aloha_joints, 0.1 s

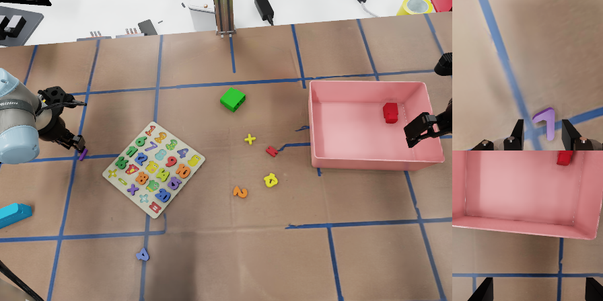R joints 67 -101 114 -104 -90 -23, 427 -410 251, 0 0 -100, 0 -100 0, 87. L joints -67 -114 -109 -46 90 41, 570 468 40, 1 0 -100, -32 -95 0, 40. Camera 186 -21 808, 41 4 -91, -4 -100 -6
[-1.176, -1.996, -1.904, -0.800, 1.572, 0.722, 0.46, 1.173, -1.755, 1.985, -1.811, -1.574, -0.399, 1.00]

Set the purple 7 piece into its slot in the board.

[-1.176, -2.037, -1.922, -0.744, 1.572, 0.722, 0.47, 1.173, -1.755, 1.985, -1.811, -1.574, -0.399, 1.00]
